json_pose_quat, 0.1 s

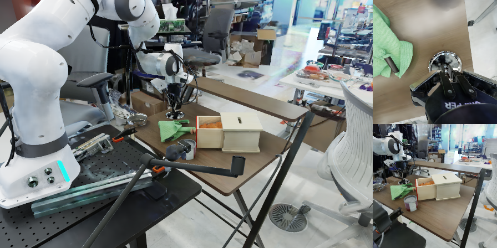R 638 228 17, 0 0 -100, 26 97 0, 17. Camera -113 -724 600, 58 66 -47, 75 -66 0
{"arm": {"position": [0.638, 0.228, 0.017], "rotation": [0.000, 0.130, 0.991, 0.000], "gripper": 0.017}}

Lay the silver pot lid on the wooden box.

{"arm": {"position": [0.637, 0.226, 0.027], "rotation": [-0.001, 0.130, 0.992, 0.000], "gripper": 0.000}}
